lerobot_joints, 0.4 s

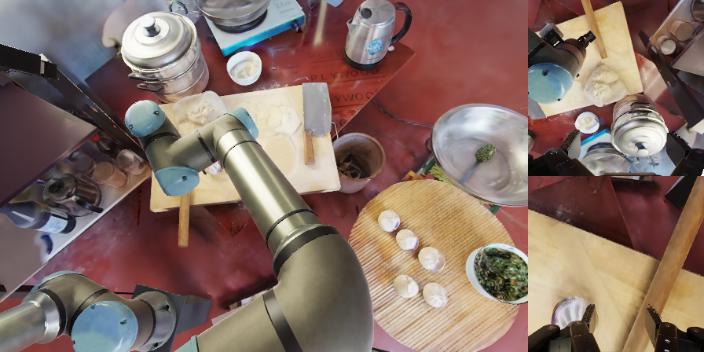R joints 133 -57 79 -115 -89 6, 423 272 102, 0 4 -100, -61 79 3, 55. L joints 80 -114 87 -91 -85 -8, 410 390 540, 47 1 -88, 0 100 2, 87. Camera 181 -90 852, 34 19 -92, 22 -97 -12
{"right_j1.pos": 133.0, "right_j2.pos": -56.6, "right_j3.pos": 79.5, "right_j4.pos": -115.2, "right_j5.pos": -89.3, "right_j6.pos": 6.0, "right_grip.pos": 63, "left_j1.pos": 79.8, "left_j2.pos": -114.2, "left_j3.pos": 87.4, "left_j4.pos": -91.1, "left_j5.pos": -84.9, "left_j6.pos": -8.0, "left_grip.pos": 100}

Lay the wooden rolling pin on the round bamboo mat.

{"right_j1.pos": 138.0, "right_j2.pos": -56.8, "right_j3.pos": 81.2, "right_j4.pos": -116.4, "right_j5.pos": -90.8, "right_j6.pos": 28.3, "right_grip.pos": 63, "left_j1.pos": 79.8, "left_j2.pos": -114.2, "left_j3.pos": 87.4, "left_j4.pos": -91.1, "left_j5.pos": -84.9, "left_j6.pos": -8.0, "left_grip.pos": 100}
